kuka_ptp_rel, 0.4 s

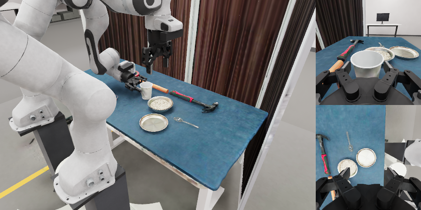R joints 1 -42 0 -154 0 112 45, 325 -246 306, -1 -1 -100, -100 -2 1, 85. L joints -19 35 16 -132 -105 98 119, 483 7 63, 19 -96 -22, -98 -19 -1, 78. Camera -219 -770 640, 60 58 -55, 69 -72 0

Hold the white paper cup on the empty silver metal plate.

L: PTP_REL {A1 -0.16, A2 -0.23, A3 0.00, A4 0.04, A5 0.08, A6 0.38, A7 -0.42}
L: GRIP(25.3)
